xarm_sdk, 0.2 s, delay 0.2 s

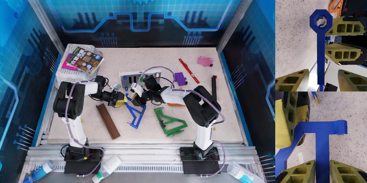R 297 46 67, 9 75 -66, 91 -34 -26, 16. L 277 95 85, -17 -92 -35, 14 -37 92, 35. Camera -151 12 970, 49 1 -87, 0 -100 -1
right.set_servo_cartesian([296.5, 46.1, 67.4, -158.4, -45.2, 54.0])
right.set_gripper_position(143)
left.set_servo_cartesian([277.3, 95.1, 84.9, 110.6, 11.3, -6.1])
left.set_gripper_position(318)

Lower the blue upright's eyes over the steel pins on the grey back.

right.set_servo_cartesian([296.1, 45.6, 67.3, -158.5, -45.1, 54.1])
right.set_gripper_position(0)
left.set_servo_cartesian([278.2, 95.2, 81.8, 110.7, 10.8, -5.6])
left.set_gripper_position(0)
